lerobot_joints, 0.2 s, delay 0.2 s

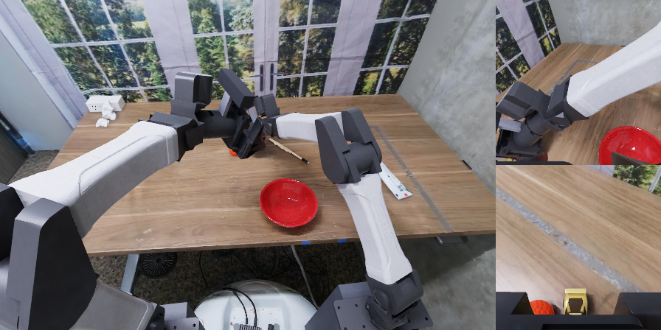R joints 20 139 107 -6 -15 -11, 571 -4 28, 63 50 -60, 62 -78 0, 26. L joints -24 84 69 -10 35 25, 358 -4 237, 43 -83 -35, -90 -41 -15, 74. Camera -98 55 622, 68 -7 -73, -10 -99 0
{"right_j1.pos": 20.0, "right_j2.pos": 138.9, "right_j3.pos": 106.9, "right_j4.pos": -6.3, "right_j5.pos": -14.8, "right_j6.pos": -11.5, "right_grip.pos": 34, "left_j1.pos": -24.2, "left_j2.pos": 84.3, "left_j3.pos": 68.6, "left_j4.pos": -9.8, "left_j5.pos": 35.3, "left_j6.pos": 24.5, "left_grip.pos": 100}

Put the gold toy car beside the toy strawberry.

{"right_j1.pos": 19.9, "right_j2.pos": 140.2, "right_j3.pos": 105.9, "right_j4.pos": -2.8, "right_j5.pos": -15.0, "right_j6.pos": -11.3, "right_grip.pos": 0, "left_j1.pos": -24.1, "left_j2.pos": 83.3, "left_j3.pos": 68.8, "left_j4.pos": -10.3, "left_j5.pos": 36.3, "left_j6.pos": 25.2, "left_grip.pos": 100}
